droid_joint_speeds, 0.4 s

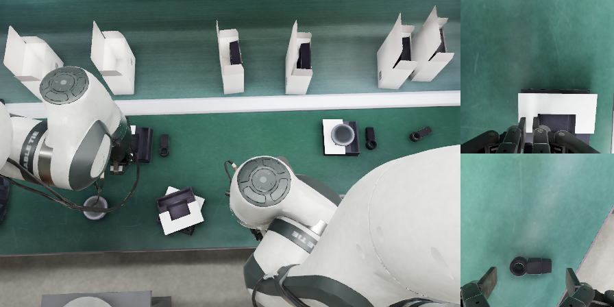R joints 37 6 12 -163 -6 169 119, 225 -35 33, 0 0 -100, -91 -42 0, 85. L joints -4 10 -6 -158 4 168 -101, 377 238 27, 0 0 -100, 100 -5 0, 11. Camera 120 11 852, 29 -1 -96, -3 -100 0

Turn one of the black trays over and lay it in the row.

[0.00, 0.00, 0.00, 0.00, 0.00, 0.00, 0.00, 0.06, 0.00, 0.00, 0.00, 0.00, 0.00, 0.00, 0.00, 1.00]
